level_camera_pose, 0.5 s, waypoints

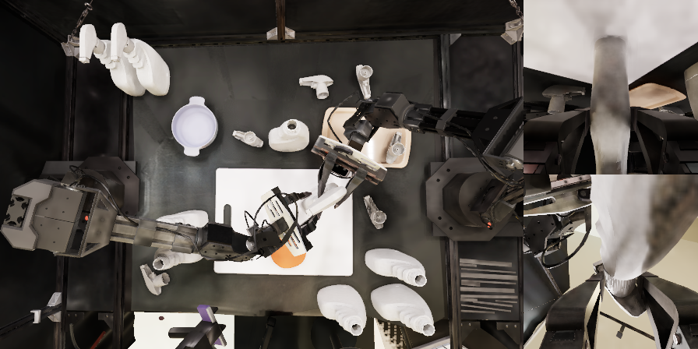R 89 631 -5, -46 -26 -85, 88 -1 -48, 29. L 67 761 -19, 61 71 36, -51 0 86, 38. Camera 856, -7 100 7, 100 7 0
R522658249454474415588499452029 L517690245561571536449500586038

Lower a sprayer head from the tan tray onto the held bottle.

R523658249453475415588498452000 L517690245561571536449500586000
